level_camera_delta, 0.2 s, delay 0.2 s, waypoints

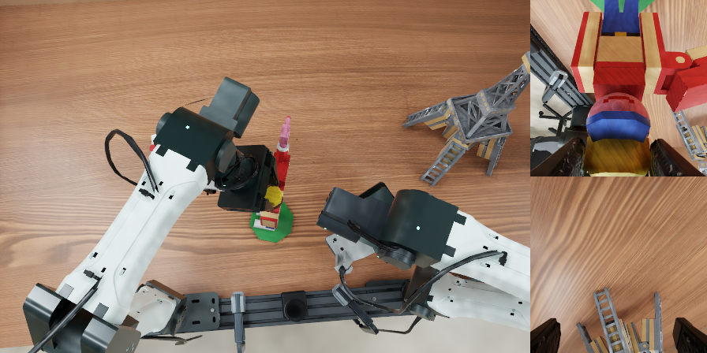R 193 705 154, 17 91 37, -55 -22 80, 68. L 1 672 183, 49 86 -11, 21 0 98, 32. Camera 883, -1 95 31, 100 1 0

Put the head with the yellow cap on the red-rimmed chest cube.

R500499501500500500499 L499500500500500499537
